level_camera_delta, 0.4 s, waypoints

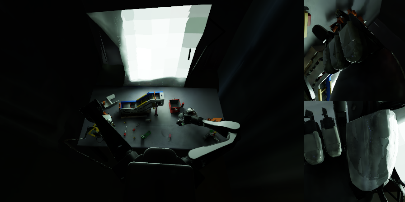R 262 1156 588, -57 72 39, -80 -39 -45, 14, tips 30 91 72, 33 51 75, 27 73 8, 43 70 -3, 56 69 -17. L -313 1173 507, 30 94 17, -47 -1 88, 22, tips 27 -93 79, 28 -45 81, 22 -72 16, 38 -71 6, 54 -70 -5. Camera 1221, 1 84 54, 100 -2 0

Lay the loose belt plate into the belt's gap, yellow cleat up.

R556505497495478472511t500502501i500498501 L496492508504499500506i500499500r500500500
